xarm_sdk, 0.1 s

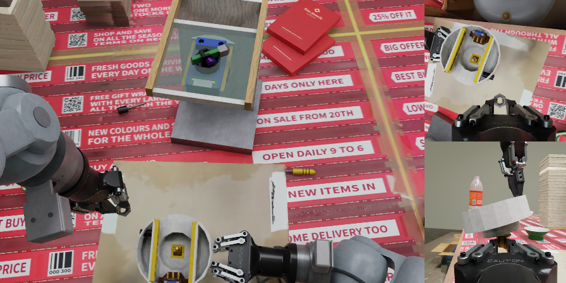R 368 50 74, 20 98 -1, 98 -20 4, 15. L 424 136 161, 12 -23 -97, -12 96 -25, 21. Camera 126 24 840, 51 -6 -86, -11 -99 0
right.set_servo_cartesian([367.6, 49.7, 73.6, 102.2, -87.7, 156.2])
right.set_gripper_position(126)
left.set_servo_cartesian([424.3, 135.6, 161.3, -165.7, 5.2, -171.8])
left.set_gripper_position(174)

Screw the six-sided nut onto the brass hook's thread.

right.set_servo_cartesian([364.1, 61.9, 74.0, 109.1, -88.1, 144.7])
right.set_gripper_position(0)
left.set_servo_cartesian([411.1, 137.9, 170.2, -167.2, 1.6, -155.0])
left.set_gripper_position(46)
